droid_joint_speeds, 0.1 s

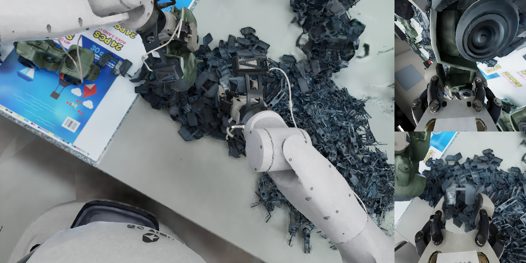R joints -23 -39 15 -116 -18 40 52, 497 -99 131, 65 31 -69, 40 -92 -3, 66. L joints -4 -58 17 -76 110 -26 33, 548 49 149, 23 -60 -77, -21 74 -64, 62. Camera 143 55 882, 29 -13 -95, 29 -93 22

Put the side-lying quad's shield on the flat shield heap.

[-0.04, -0.08, -0.25, 0.10, -0.15, 0.03, -0.10, 0.80, 0.00, 0.00, 0.00, 0.00, 0.00, 0.00, 0.00, 0.83]
